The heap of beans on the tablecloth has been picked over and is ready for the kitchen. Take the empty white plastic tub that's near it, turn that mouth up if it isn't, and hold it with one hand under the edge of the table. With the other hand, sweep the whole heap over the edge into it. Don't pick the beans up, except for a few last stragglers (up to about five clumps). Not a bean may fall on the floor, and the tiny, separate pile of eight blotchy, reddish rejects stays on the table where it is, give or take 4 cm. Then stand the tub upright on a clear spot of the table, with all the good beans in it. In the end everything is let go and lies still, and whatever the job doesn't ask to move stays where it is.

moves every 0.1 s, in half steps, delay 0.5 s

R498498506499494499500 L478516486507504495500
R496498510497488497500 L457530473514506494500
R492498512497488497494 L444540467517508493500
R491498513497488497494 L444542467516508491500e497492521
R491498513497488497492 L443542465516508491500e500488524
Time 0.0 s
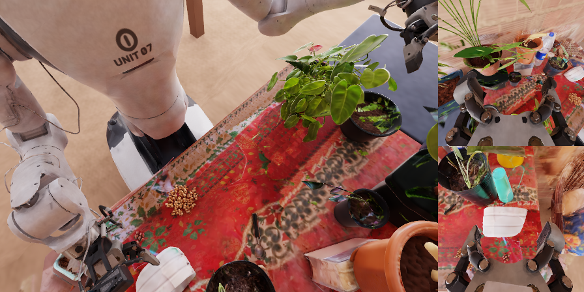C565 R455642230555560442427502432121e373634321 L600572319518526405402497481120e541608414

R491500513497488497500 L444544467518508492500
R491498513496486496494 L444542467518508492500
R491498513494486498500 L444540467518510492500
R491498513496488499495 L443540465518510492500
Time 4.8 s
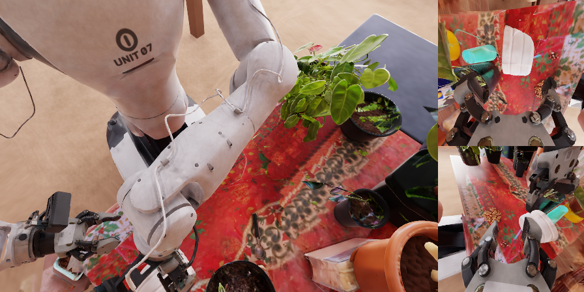C565 R442635261593531520527481406052e329595302 L468639237485590460429518568120e520585328

R496502504500496500495e498464475 L499524499503502500500
R497502503e499454467 L497522500
R496506504499496501500 L499516499
R496504504 L499516501500502500500
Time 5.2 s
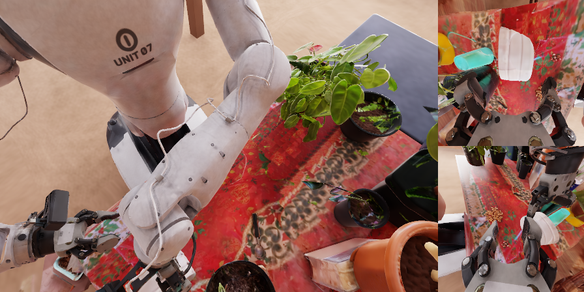C565 R441635262592530524531479407051e328589298 L466645236485591462431517570120e517584327

R497502503500498500500 L499516501
Re503472479 L499516501503502500500
R497500503500496500500e504466474 L500514500
R496504504 L499506499
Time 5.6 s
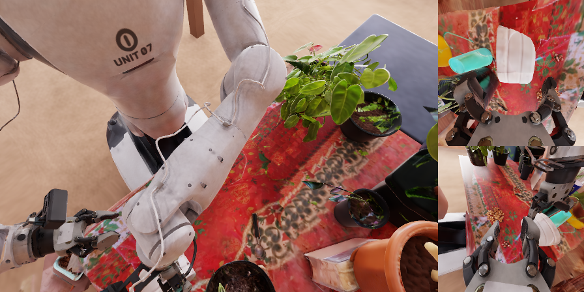C565 R441635263592530526533479408045e328583294 L466649235484592463431517571120e515585326

hold
hold
hold
hold
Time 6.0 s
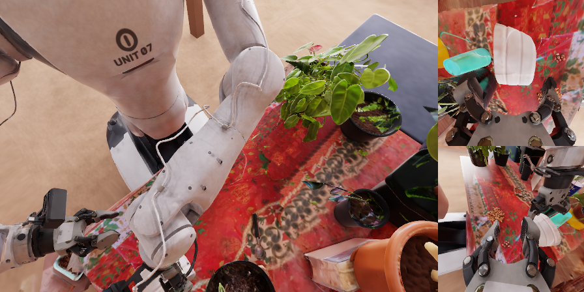C565 R440635263592529527534479408045e328581292 L466652235484592464432516572120e514586326

hold
hold
R499502507494494498500 L497520500501502496500
R495504514490486496500 L499538499504502493500
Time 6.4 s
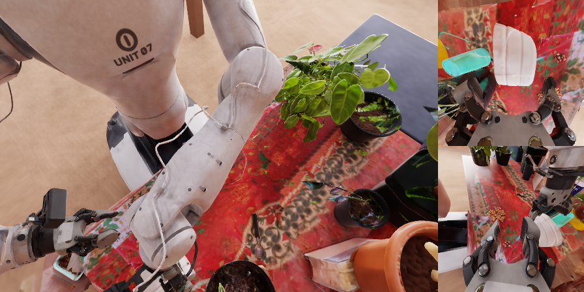C565 R440635264591530528535479409045e329578290 L466652235484592464432516572120e514586326

R494506516489482498500 L499548501505502491500
R492506515487482499500 L501546499505500491500
R492506515487482499500 L500536500504500496500
R494506516487482497500e540428439 L500524500
R493508517489480498500e541440445 L503512500501500499460
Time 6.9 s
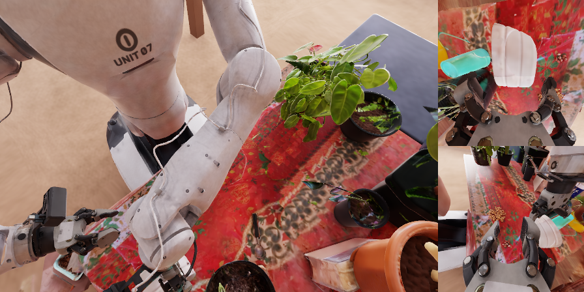C565 R440636265591529530538476411045e329577289 L465655235485592465433517572120e512586326

R490514523492478501500 L501504501501500499460
R491510519489482498500 L500500500500500500469
R493508517489482498500 L501500501500500500473
R495504514490484496500 L503470505496510502473
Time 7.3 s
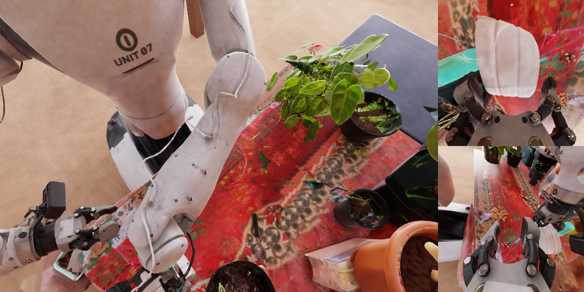C565 R439636268587530538547467418045e333570283 L465663235489594468434517573120e506587325

R497502513491484498500 L505442510492520503473
R496502510493488499500 L506436505490520502490
R496502510491486498500 L506456521489526501490
R495502514490484496500 L508472539486534501490
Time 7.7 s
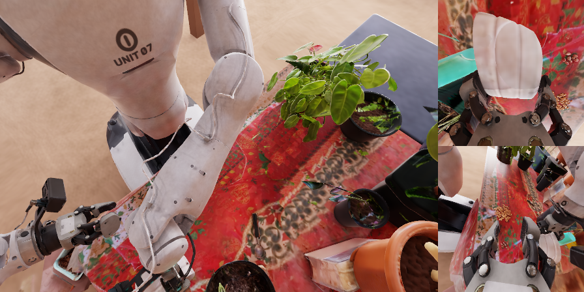C565 R437638271582532547557459429045e339562275 L465663235489594468435517574105e506587325

R495500514490482496500 L514484550486538501490
R495498514490482496500 L512492553486538501490
R497498513490480496500 L512496553486538501490
R498498514491480495500 L512498556486538501490
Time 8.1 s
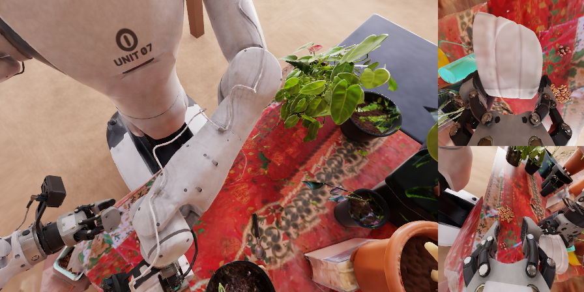C565 R436639274577534554564454438045e342560272 L465655237483592465444520581105e515586327

R499498513490480496500 L512498559486536501490
R497498513490482496500 L511498557486536501490e554506551
R498494511491482495500 L509498556487538502490e547502547
R499492513491480495500 L506494553486538504490
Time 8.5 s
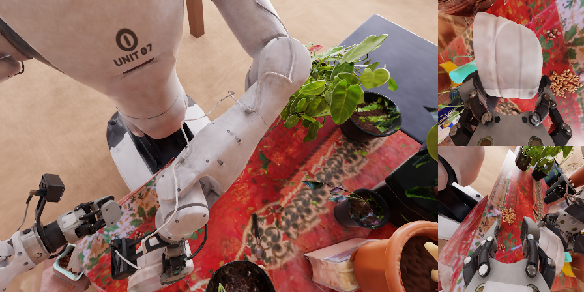C565 R435639277571536561569448450045e345558270 L467652246473588462467529590105e530586334

R499492513491480495500 L507490549486536504490
R499492513491480495500 L504488549486536504490
R499492513491480495500 L503486545486536504490
R499492513491480495500 L501484547489536504490e528460520
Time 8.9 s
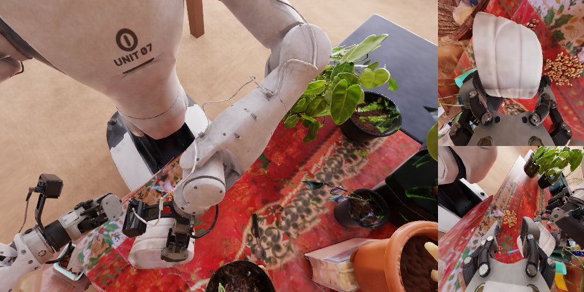C565 R434638280563539567574443464045e348556267 L468652258462584462492538592105e541586343

R499490513493480496500 L500480543489536504490e525454511
R501488514494478495500 L499476537486538504490
R501488514493478493500 L495474536486538506490
R501490511491480495500 L494474534486536506490
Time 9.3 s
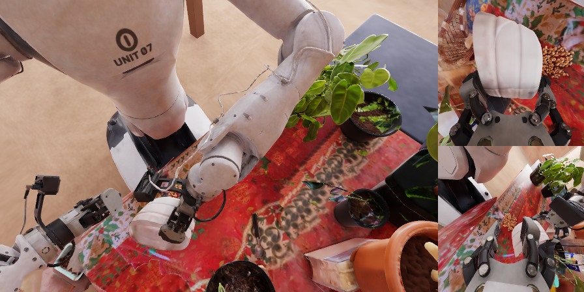C565 R434637282554541573576438478045e352554265 L468650268449579466515548587105e548584351

R501488511493480496500 L491470532488536505490
R502486513494478495500 L488468532489536506490
R502488513493478493500 L486464528488536508490
R499488513491480495500 L486466528488538508490
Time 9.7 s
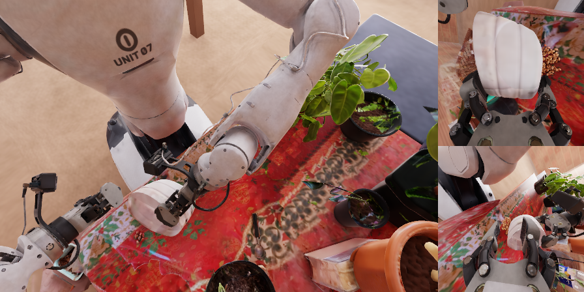C565 R433635285545543578576435493045e356552263 L467646277438574475536556575105e552577354

R499488513493482496500 L486468525489534506490
R502488510496484496500 L487472521492528506490
R502492507496486496500 L488476516493524505490
R502496504497492497500 L495486506495512503490
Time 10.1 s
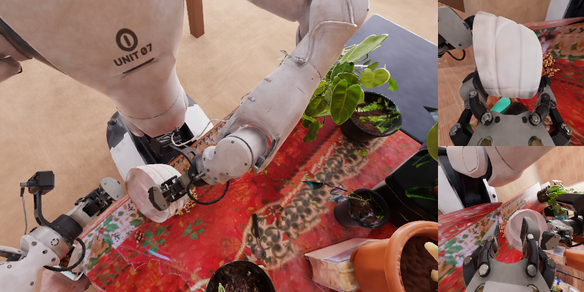C565 R433633287535546582573432507045e359549262 L464640284429569487551563558105e554572354

R500496506499494499500e515486498 L496488504496510502490
R500494506499494499500e515484498 L495488509496512502490
R502494504499494499500 L493488507495512503490
R502496504499494499500 L493488507495512503490
